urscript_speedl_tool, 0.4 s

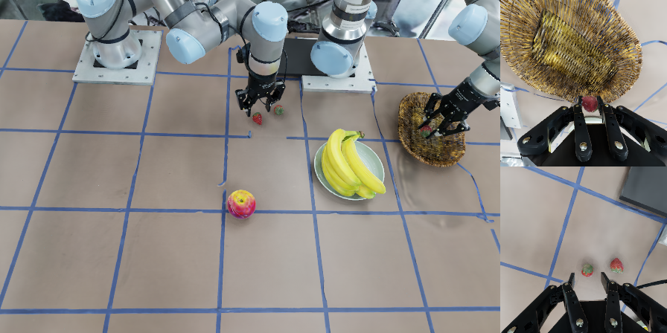R 71 748 617, 0 100 0, 93 0 36, 58. L 557 725 549, -28 95 -11, 36 0 -93, 33. Camera 802, 6 87 49, 100 -6 0

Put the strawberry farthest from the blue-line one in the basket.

speedl(in_tool([-0.001, -0.001, 0.022, 0.00, 0.00, 0.00]), a=5) # right
rq_move(87) # right
speedl(in_tool([0.027, 0.007, 0.023, 0.00, 0.15, 0.00]), a=5) # left
rq_move(255) # left
